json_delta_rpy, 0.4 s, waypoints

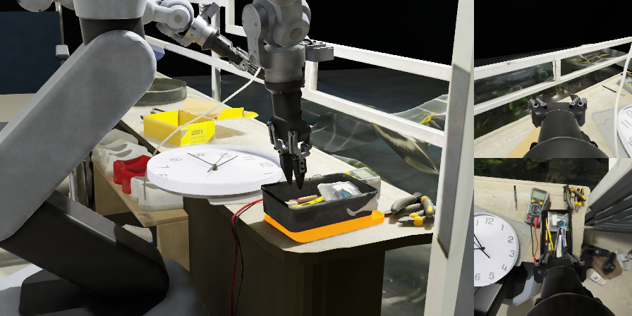R 274 -310 86, 14 3 -99, 26 -97 1, 30. L 424 324 170, 79 -23 -57, -29 -96 -1, 90. Camera -113 -1312 444, 26 92 -28, 96 -27 0

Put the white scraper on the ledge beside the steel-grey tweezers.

{"right": {"position": {"x": -14.1, "y": -16.2, "z": -1.3}, "rotation": {"roll": 0.0, "pitch": 0.1, "yaw": -0.2}}}
